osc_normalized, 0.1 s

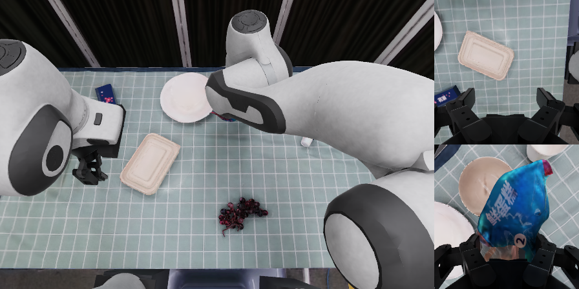R 591 -37 136, 6 -2 -100, -61 -79 -2, 66. L 326 257 297, -1 -1 -100, -100 -3 1, 85. Camera 156 1 867, 36 2 -93, 8 -100 0

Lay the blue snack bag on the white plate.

[0.036, 0.160, -0.001, -0.007, -0.009, 0.046, 0.37, 0.000, 0.000, 0.000, 0.000, 0.000, 0.000, -1.00]
